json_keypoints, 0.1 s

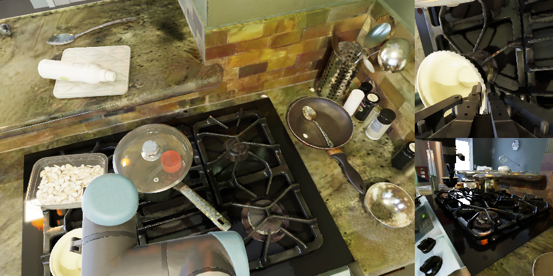R 382 162 137, 5 29 -95, -16 -94 -30, 4. Camera 159 -3 827, 53 -15 -83, -28 -96 0
{"arm": {"points": [375.7, 126.8, 251.4, 384.0, 173.2, 140.4, 380.2, 150.5, 133.2]}}

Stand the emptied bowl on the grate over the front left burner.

{"arm": {"points": [375.4, 126.8, 233.9, 383.4, 171.4, 122.3, 380.3, 152.5, 116.3]}}
